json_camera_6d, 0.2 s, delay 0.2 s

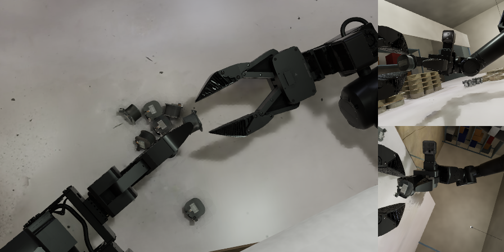R 28 -17 705, -90 42 -12, -42 -90 -9, 47. L -6 5 702, 76 -64 13, -13 5 99, 30. Camera 827, 0 -31 -95
{"right": {"position": [0.028, -0.017, 0.705], "rotation": [0.150, 0.027, -0.988, -0.417, -0.905, -0.087], "gripper": 0.047}, "left": {"position": [-0.006, 0.005, 0.702], "rotation": [0.643, 0.764, 0.047, -0.127, 0.046, 0.991], "gripper": 0.030}}

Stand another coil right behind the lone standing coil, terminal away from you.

{"right": {"position": [0.018, -0.011, 0.704], "rotation": [0.151, 0.024, -0.988, -0.422, -0.902, -0.087], "gripper": 0.048}, "left": {"position": [-0.006, 0.005, 0.702], "rotation": [0.642, 0.765, 0.047, -0.128, 0.046, 0.991], "gripper": 0.020}}
